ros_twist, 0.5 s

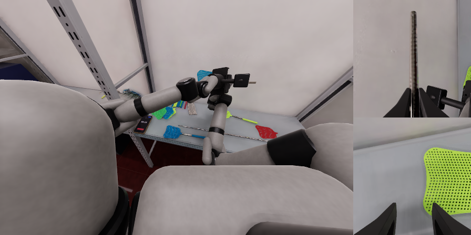R 602 -214 73, 61 -28 -74, -43 -90 -1, 33. L 489 -179 318, 48 -83 -27, -48 1 -88, 8. Base. Camera 64 62 530, 70 1 -72, 0 -100 -1

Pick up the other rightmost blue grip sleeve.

right_twist: {linear: {x: -0.001, y: -0.004, z: -0.001}, angular: {x: -0.01, y: 0.01, z: -0.01}}
right_gripper: {position: 0.034}
left_twist: {linear: {x: -0.001, y: -0.001, z: -0.001}, angular: {x: 0.00, y: 0.00, z: 0.00}}
left_gripper: {position: 0.000}
cmd_vel: {linear: {x: 0.004, y: 0.011}, angular: {z: 0.042}}
